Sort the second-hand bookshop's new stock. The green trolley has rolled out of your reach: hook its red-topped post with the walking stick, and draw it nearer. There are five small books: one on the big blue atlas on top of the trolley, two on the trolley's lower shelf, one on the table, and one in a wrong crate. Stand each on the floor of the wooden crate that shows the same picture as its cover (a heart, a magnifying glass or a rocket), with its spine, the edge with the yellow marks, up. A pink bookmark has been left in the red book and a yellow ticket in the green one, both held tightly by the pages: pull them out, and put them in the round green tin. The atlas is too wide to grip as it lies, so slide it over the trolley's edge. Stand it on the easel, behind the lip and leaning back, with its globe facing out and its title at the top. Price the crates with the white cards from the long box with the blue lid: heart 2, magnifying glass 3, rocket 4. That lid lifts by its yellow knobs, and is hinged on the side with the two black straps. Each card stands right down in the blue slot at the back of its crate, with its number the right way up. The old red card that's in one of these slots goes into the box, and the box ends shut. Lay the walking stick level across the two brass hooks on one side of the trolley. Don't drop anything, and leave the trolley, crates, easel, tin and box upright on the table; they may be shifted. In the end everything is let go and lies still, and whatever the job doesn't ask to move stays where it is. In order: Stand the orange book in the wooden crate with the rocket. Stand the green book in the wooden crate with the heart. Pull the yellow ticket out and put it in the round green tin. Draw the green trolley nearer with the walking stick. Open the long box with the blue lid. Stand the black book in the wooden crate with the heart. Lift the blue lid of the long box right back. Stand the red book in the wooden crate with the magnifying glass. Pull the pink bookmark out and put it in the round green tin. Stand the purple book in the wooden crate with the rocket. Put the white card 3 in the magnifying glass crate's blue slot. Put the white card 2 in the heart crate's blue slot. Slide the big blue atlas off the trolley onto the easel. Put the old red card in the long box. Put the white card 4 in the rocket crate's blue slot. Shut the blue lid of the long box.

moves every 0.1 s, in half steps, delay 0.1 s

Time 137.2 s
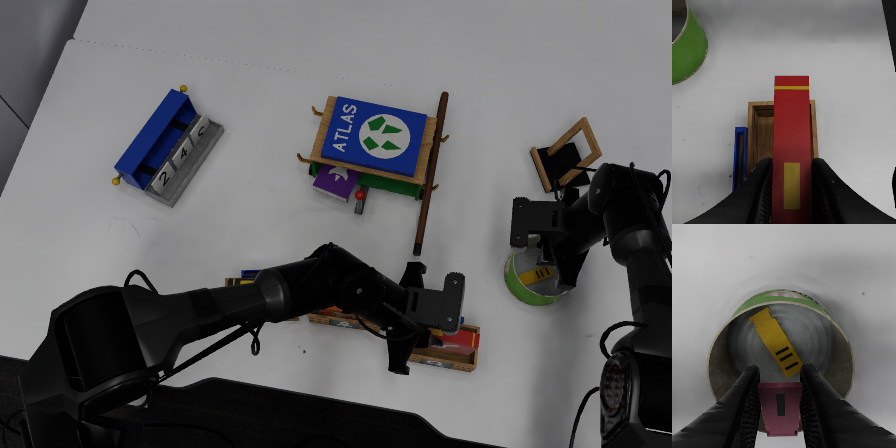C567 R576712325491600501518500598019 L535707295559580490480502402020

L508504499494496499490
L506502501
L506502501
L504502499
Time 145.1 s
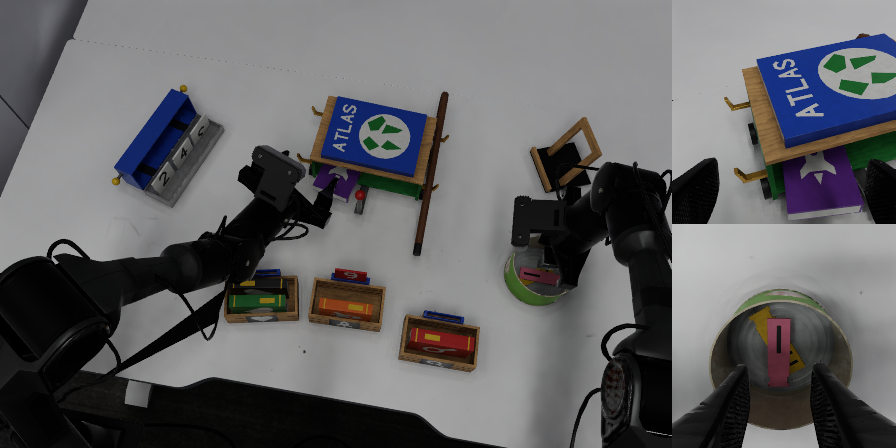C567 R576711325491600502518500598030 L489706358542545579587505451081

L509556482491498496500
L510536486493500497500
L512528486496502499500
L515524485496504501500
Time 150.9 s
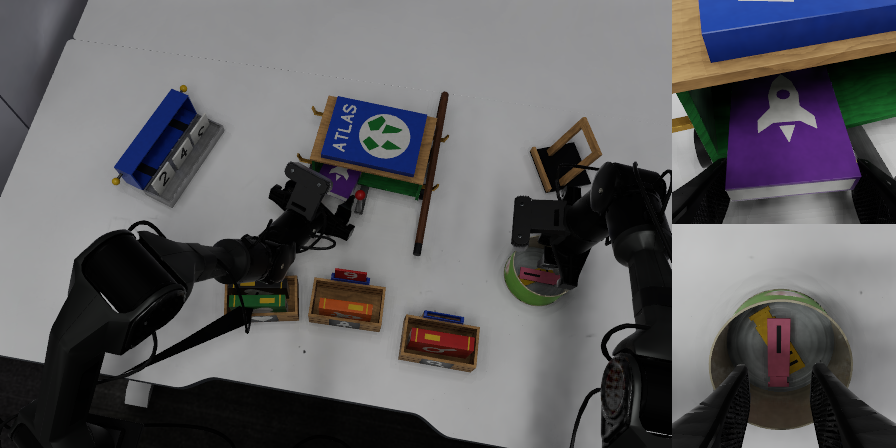C567 R576711325491600502518500598030 L498728360542554573587500450065

L498478498494500503490
L500482500
L500484502
L503486504
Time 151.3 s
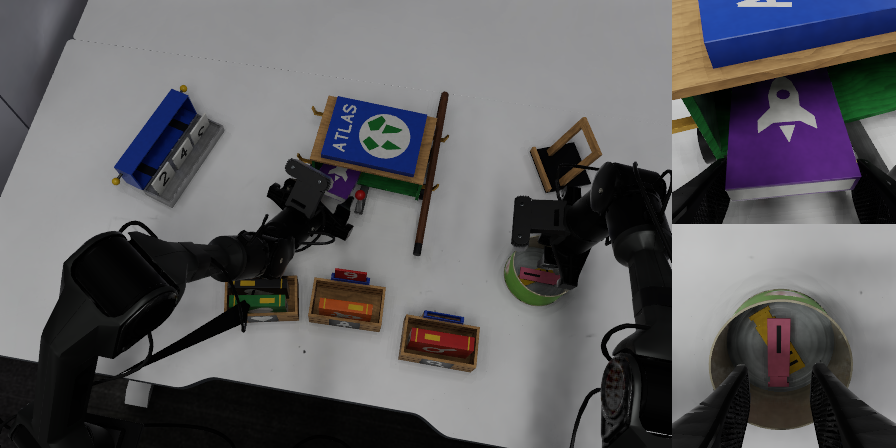C567 R576711325491600502518500598030 L497727359541558570586500449065

L503486504
L503486504
L503486504
L503488504
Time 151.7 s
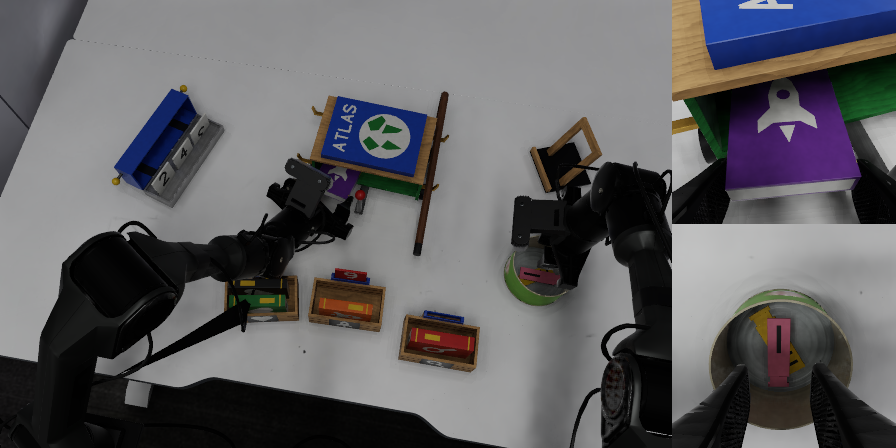C567 R576711325491600502518500598030 L497727359541558570586500449065

L503490504
L503494504
L500496502
hold
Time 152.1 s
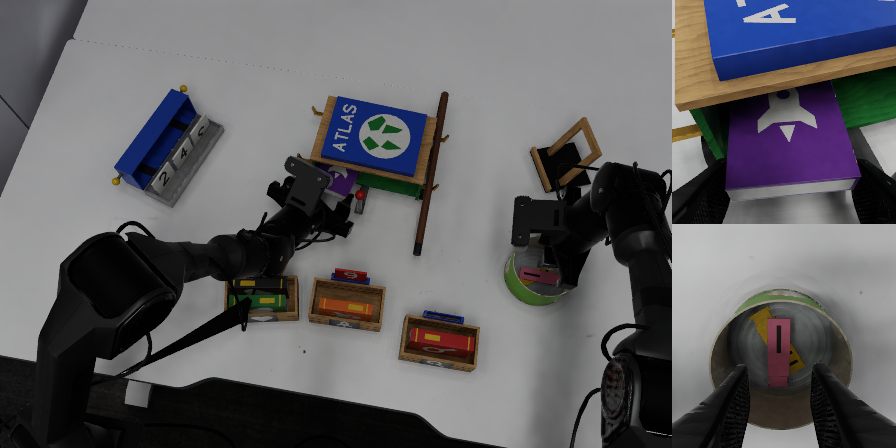C567 R576711325491600502518500598030 L498726360541557571587500450065

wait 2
R482484501505496503500 L494496489498500500490
R462468501509490506500 L488492478494500503490
R443454499514486510500 L479492465493500505490
R428448493517482515500 L475500454489500508490
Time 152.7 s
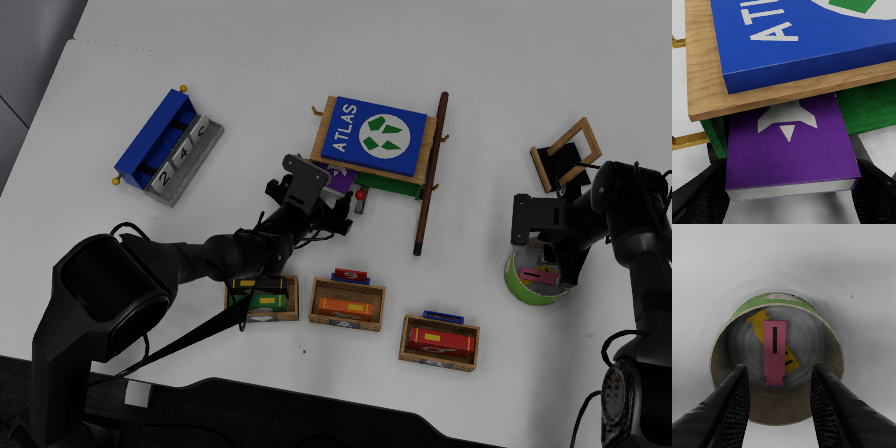C567 R574707326490599505516496599030 L497723359541556572587500450065

R422450488515480515500 L476504448487500508490
R424452486516480517506 L475506442487502507490
R424452484515480515506 L472506440489502506490
R427452481515482515500 L472506438491502506490
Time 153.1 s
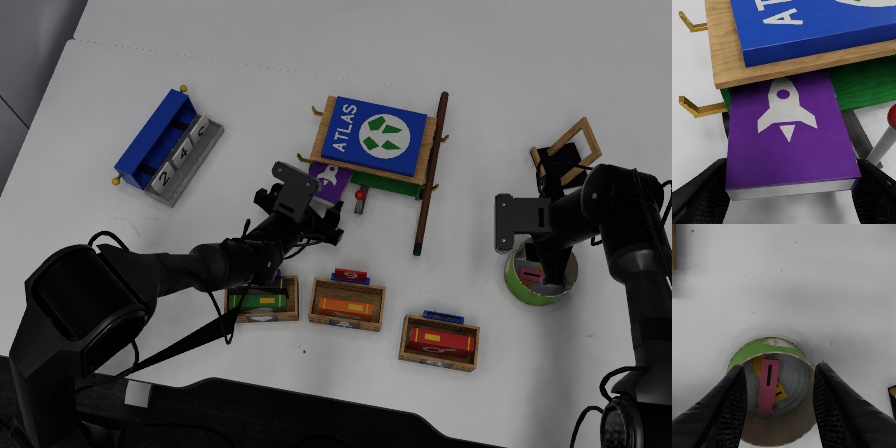C567 R563697325482597514506487599034 L493721353539560570587500451065

R429452479517482515500 L472508440491502506490
R428450477517482517500 L473508444493502505490
R430452476517482517500 L474508448495502505490
R430450475517480517505 L478498457
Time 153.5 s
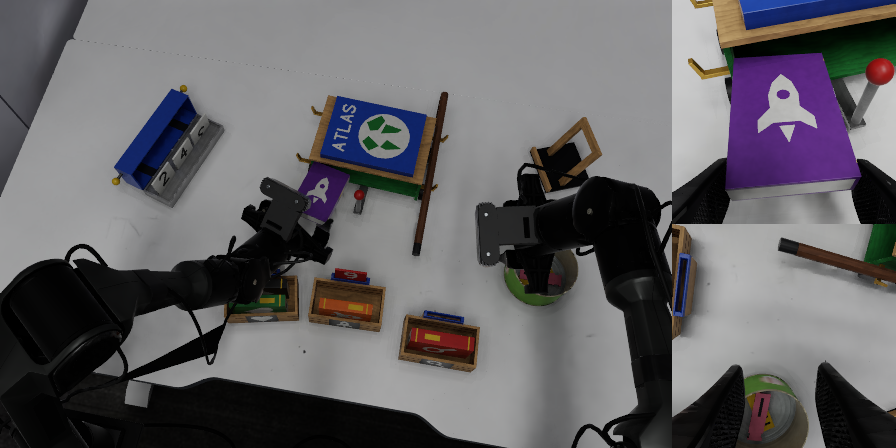C567 R552688321473594521497477597035 L489720345539563567587500451065

R432450472517480517505 L483486466
R433452470517482515500 L487480474
R427444461520478519500 L486460468
R420434452524476522500 L482444459494502503490
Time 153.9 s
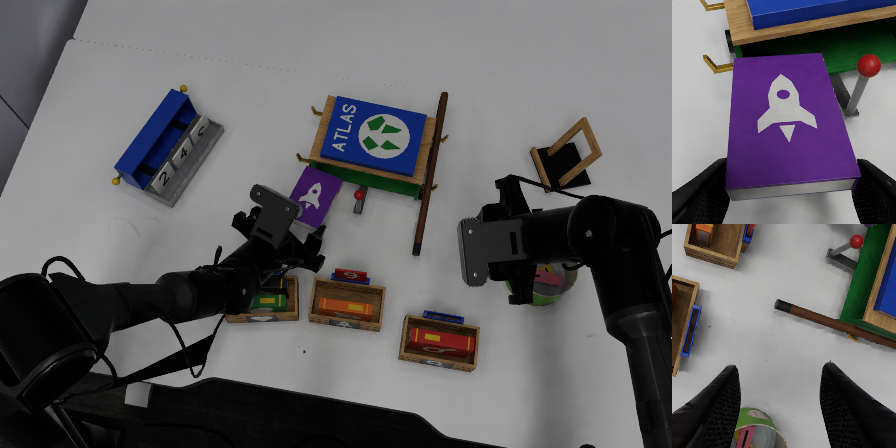C567 R542679317463589527489467594040 L486715341538562568587500451065

R423434449524476522505 L488454458490504502490
R430442450522478520505 L495472462488506500490
R441452456517480517500 L500490467488506500490
R449458459515482515500 L520496464480510490490
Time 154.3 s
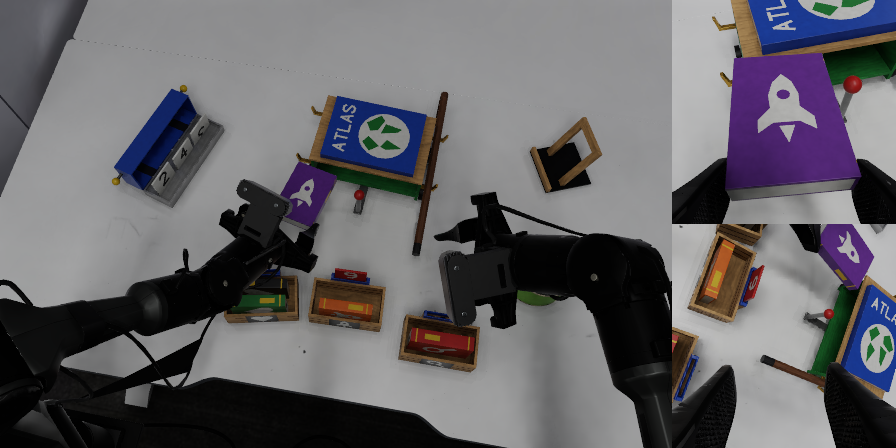C567 R531669309452581533482454587044 L484705338538563568588499452065

R454462460515484515500 L535496461472514481490
R469476473508490511500 L549492456467516474490
R482490489503494507500 L553482457466518470490
R489500498 L552474453464520470490
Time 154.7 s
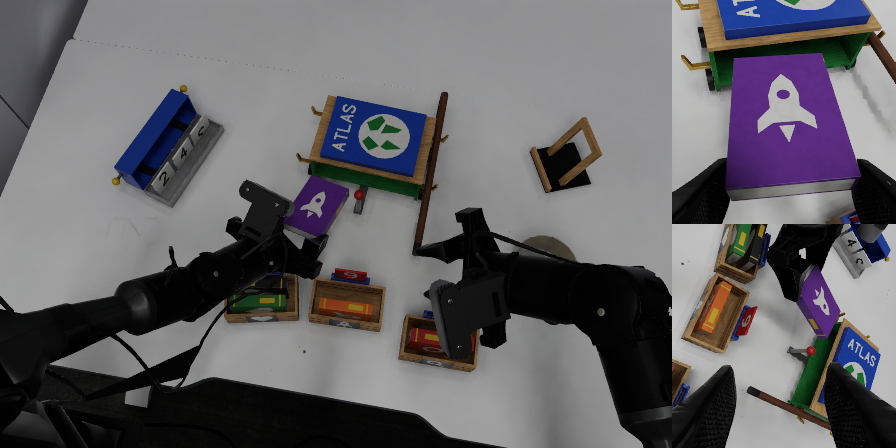C567 R524661303443575535477445580044 L489703332549567556584483448065

R492504500 L552468452463522468490
R494504501 L549464446462522469490
R494504501 L548460442462524471490
R496504501 L543452439462524471490
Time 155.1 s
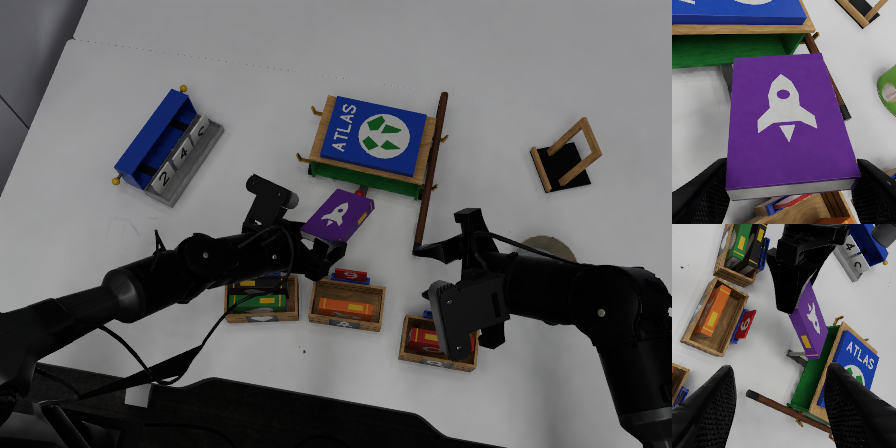C567 R524661302442574535477445580044 L496697326565565539574459446065

R498504500 L539446436462524471490
R498504502 L532440433464528472490
L528438432465528474490
L519456448474520480490
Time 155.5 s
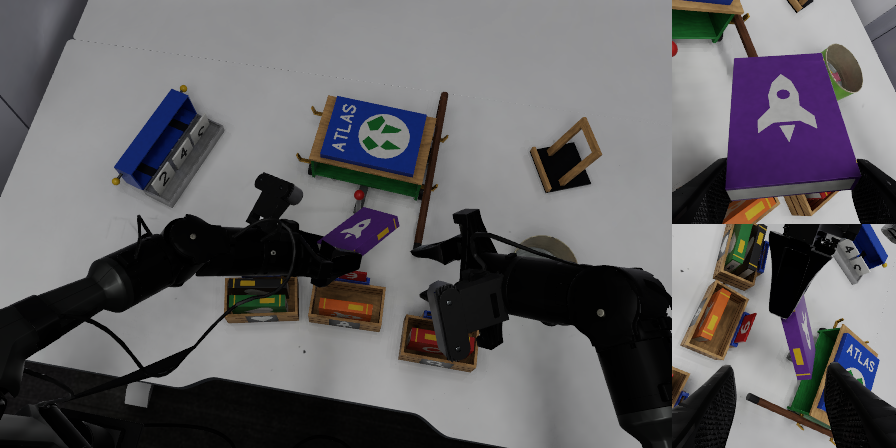C567 R523661302442573534478445580044 L502688317578559519559439448065

L513460453477518484490
L510462457479518486490
L509460460479518486490
L507464462481516487490
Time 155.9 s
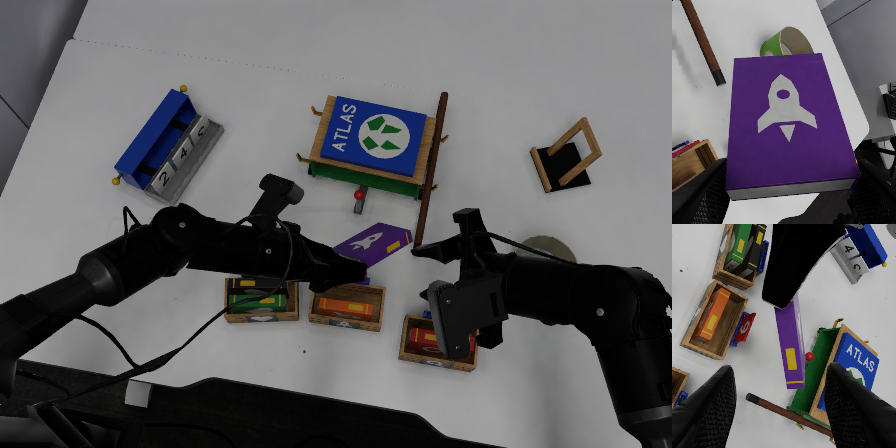C567 R523661303442573534478445580044 L504682312584555507550430450065

L507474470484512491490
L505478475486510492490
L503480475488510492490
L503480475488510492490
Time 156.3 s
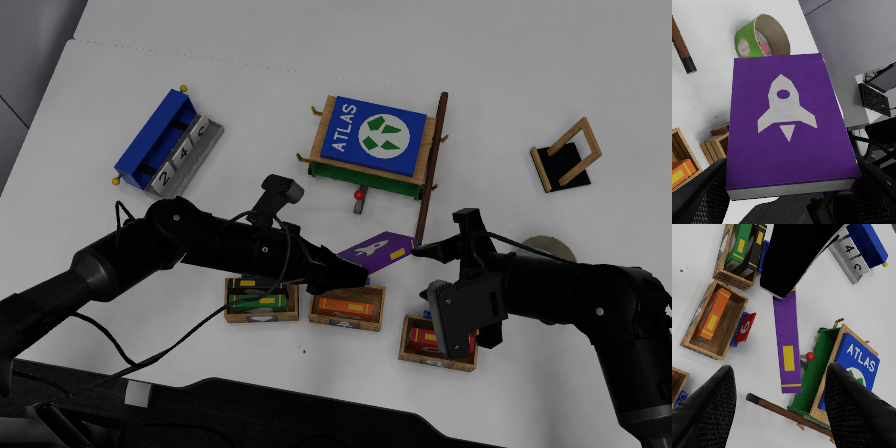C567 R523661303442574534478445580044 L504678308586550499544424452065

L504480477488510492490
L504480477488510492490
L502478477490510492490
L502482479491508494490
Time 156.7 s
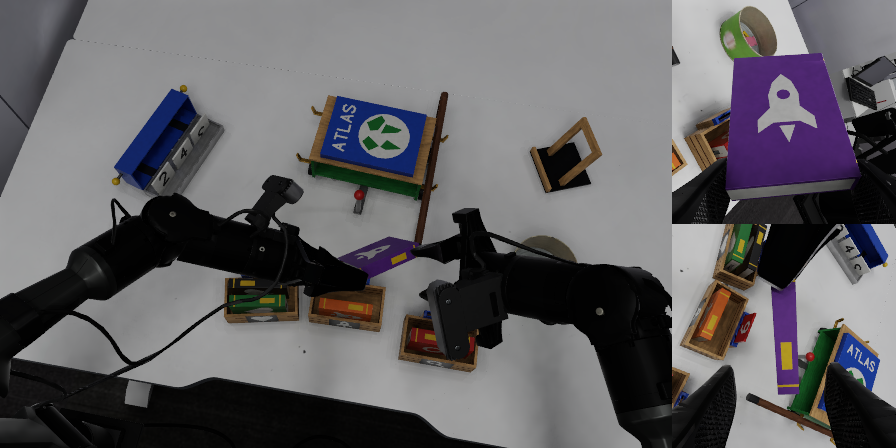C567 R523661303442574534478445580044 L504675306588548494540421453065

L503488485493506495490
L504492487493506497490
L502494489493504497490
L502494489493504497490
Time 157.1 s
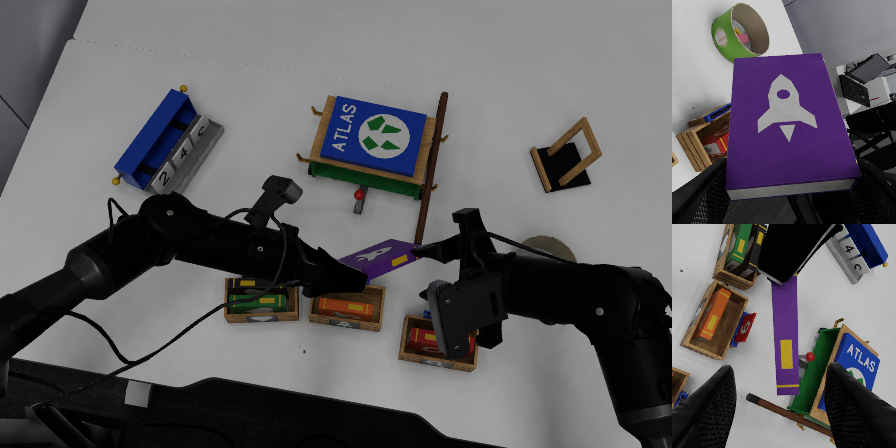C567 R523661303442574534478445580044 L504674305588547493538420454065

L502496489493504497490
L502496491496504499490
L503498493
hold
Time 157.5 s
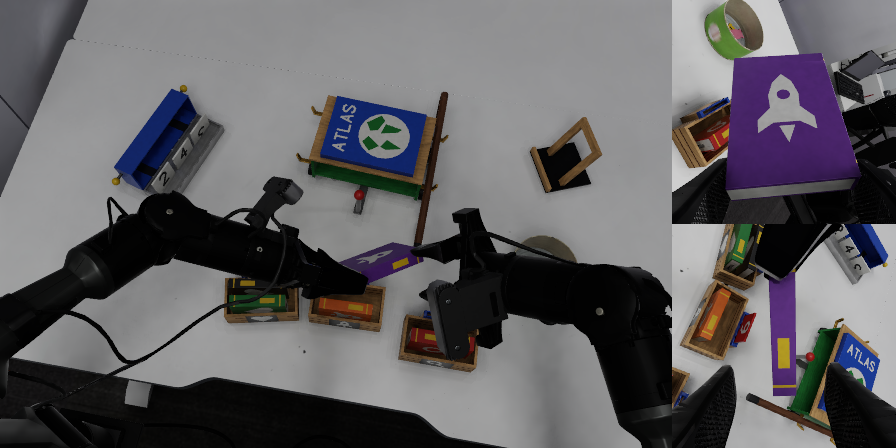C567 R523661303442574534478445580044 L504673304588546490537419455065

hold
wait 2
R499506504499498504500
R496514511498496509500
R491526518492498514500
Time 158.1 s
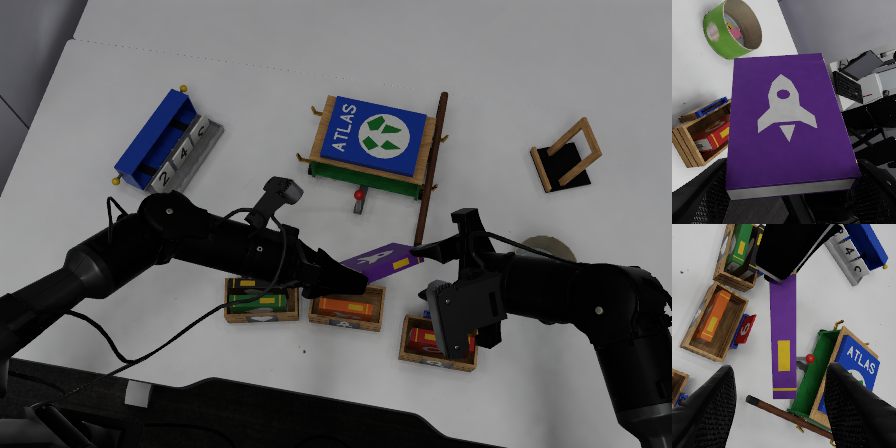C567 R523662303440573533477445580044 L504673304588546490537419455065

R490532524489502516500
R494522520490504514500
R491518516496504509500
R488516512
